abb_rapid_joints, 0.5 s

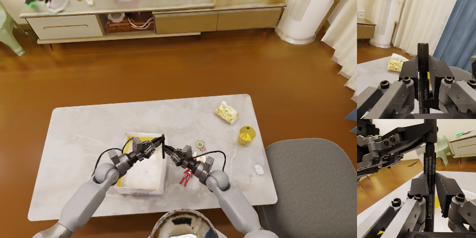R joints -64 68 5 102 39 -6 -24, 476 60 264, 61 79 3, 73 -55 -41, 13. L joints 45 -35 10 -103 -69 -3 28, 499 64 311, 51 -86 -1, -81 -48 33, 15. Camera 28 0 1331, 49 -2 -87, -7 -100 -2
T_ROB_R: MoveAbsJ [-64.2,68.2,4.8,102.0,39.4,-6.4,-24.3], vmax, fine, tool0;
T_ROB_R: g_MoveTo 13.1;
T_ROB_L: MoveAbsJ [45.4,-34.6,10.0,-102.5,-68.7,-2.6,27.7], vmax, fine, tool0;
T_ROB_L: g_MoveTo 14.6;

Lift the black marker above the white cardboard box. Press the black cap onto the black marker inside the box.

T_ROB_R: MoveAbsJ [-64.2,68.3,5.0,102.0,39.4,-6.3,-24.3], vmax, fine, tool0;
T_ROB_R: g_MoveTo 0.0;
T_ROB_L: MoveAbsJ [47.0,-34.5,11.0,-101.7,-67.6,-4.3,28.5], vmax, fine, tool0;
T_ROB_L: g_MoveTo 0.0;
